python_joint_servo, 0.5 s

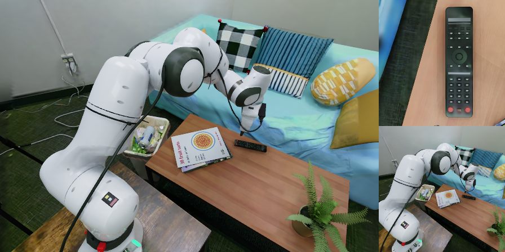R joints 5 41 -17 -95 19 135 93, 669 -111 149, -1 4 -100, -94 -34 0, 72. Camera -26 -309 887, 55 42 -73, 60 -80 -1
arm.servo_j([0.083, 0.717, -0.296, -1.662, 0.340, 2.352, 1.620])
arm.gripper.move(0.072)

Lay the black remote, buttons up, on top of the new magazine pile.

arm.servo_j([0.096, 0.755, -0.309, -1.626, 0.317, 2.363, 1.659])
